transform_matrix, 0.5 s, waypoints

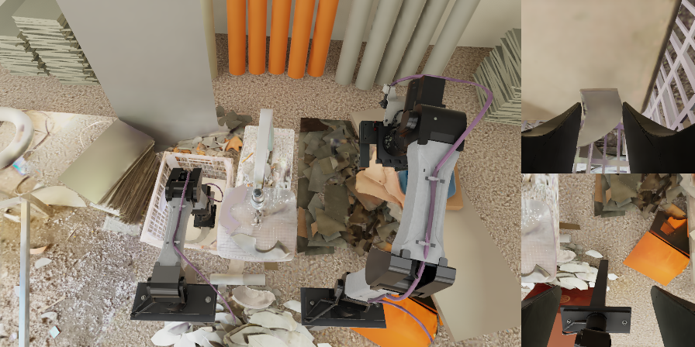R 274 -271 814, 43 2 -90, 0 -100 -2, 87. L 360 249 127, 20 6 -98, -1 -100 -7, 39. Camera -123 7 1436, 50 0 -86, 3 -100 1
right matrix: 0.901 0.003 0.434 0.274 -0.007 -1.000 0.021 -0.271 0.434 -0.022 -0.901 0.814; gripper: 0.087
left matrix: 0.979 -0.006 0.204 0.360 -0.020 -0.998 0.065 0.249 0.203 -0.068 -0.977 0.127; gripper: 0.039

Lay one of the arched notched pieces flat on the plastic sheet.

right matrix: 0.901 0.003 0.435 0.274 -0.007 -1.000 0.022 -0.271 0.435 -0.022 -0.900 0.814
left matrix: 0.973 -0.029 0.227 0.371 -0.051 -0.994 0.094 0.252 0.223 -0.103 -0.969 0.108; gripper: 0.000
